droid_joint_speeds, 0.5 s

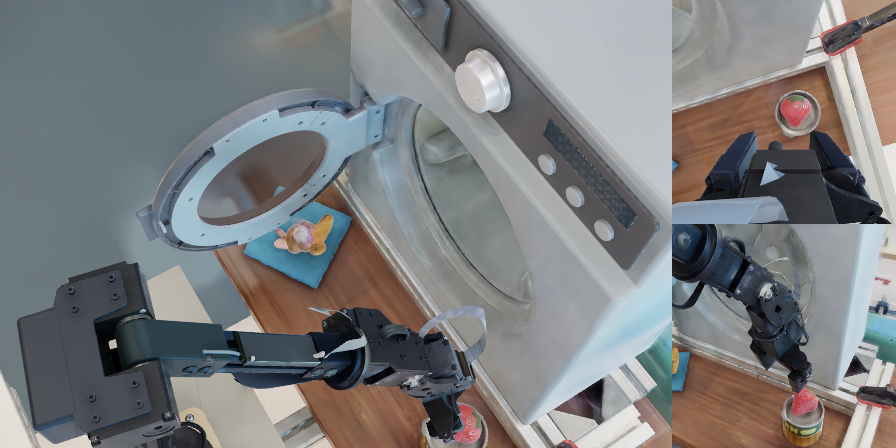R joints -12 -2 46 5 28 0, 260 -52 150, 28 -5 -96, -28 -96 -3, 47. Camera 56 -206 936, 24 41 -88, 86 -51 0

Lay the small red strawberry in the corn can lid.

[0.01, 0.00, 0.00, 0.00, 0.00, 0.01, 0.00]
